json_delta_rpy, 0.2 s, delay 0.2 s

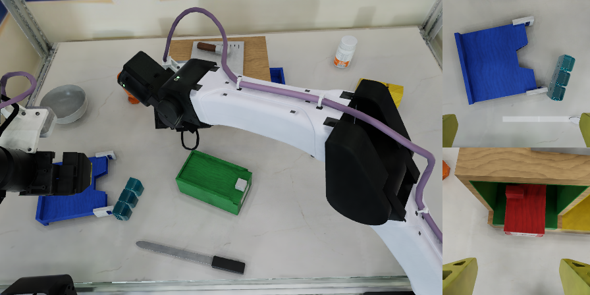R 380 113 105, 61 8 -79, 7 -100 -4, 61. L 198 315 180, 41 4 -91, -1 -100 -4, 93. Camera -41 14 619, 54 4 -84, -1 -100 -5

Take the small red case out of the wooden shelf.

{"right": {"position": {"x": 0.9, "y": 0.4, "z": -2.5}, "rotation": {"roll": -0.1, "pitch": 0.1, "yaw": 0.0}, "grip": 0.65}}
